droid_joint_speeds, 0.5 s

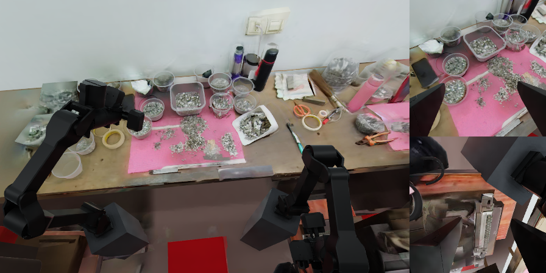R joints 117 73 56 -88 -11 83, -137 -380 131, 23 -21 -95, 97 3 23, 53. L joints 33 73 83 -51 0 -1, 309 186 318, 66 -37 -66, -48 -88 1, 86. Camera -192 -36 931, 52 -3 -85, -9 -100 -1

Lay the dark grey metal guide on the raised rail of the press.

done
